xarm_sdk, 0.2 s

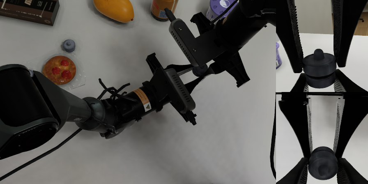R 312 -210 124, -1 14 -99, 86 51 6, 29. L 310 -202 94, 52 -85 -7, -85 -52 -6, 26. Camera 3 -6 708, 39 -10 -92, -1 -99 10
right.set_servo_cartesian([312.4, -209.7, 124.1, 176.4, -7.5, 121.5])
right.set_gripper_position(248)
left.set_servo_cartesian([309.9, -202.1, 93.7, -139.5, -84.6, -99.1])
left.set_gripper_position(217)

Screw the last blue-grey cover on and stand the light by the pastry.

right.set_servo_cartesian([312.1, -209.4, 121.2, 176.2, -7.5, 121.3])
right.set_gripper_position(142)
left.set_servo_cartesian([309.8, -203.2, 97.7, -134.2, -85.0, -104.4])
left.set_gripper_position(34)
